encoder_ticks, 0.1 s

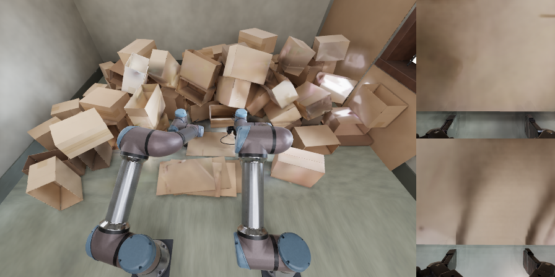R joints 86 -33 71 -128 -90 90, 769 -197 2, 0 0 -100, 100 -6 0, 87. L joints 75 -31 67 -126 -90 -101, 790 207 -2, 0 0 -100, -100 6 0, 88. Camera -100 6 1046, 66 2 -75, -1 -100 -3
3027,1669,2861,593,1028,3073,87,2904,1699,2805,619,1020,899,88

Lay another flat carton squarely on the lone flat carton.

3024,1642,2863,617,1029,3070,87,2907,1673,2807,643,1019,903,88
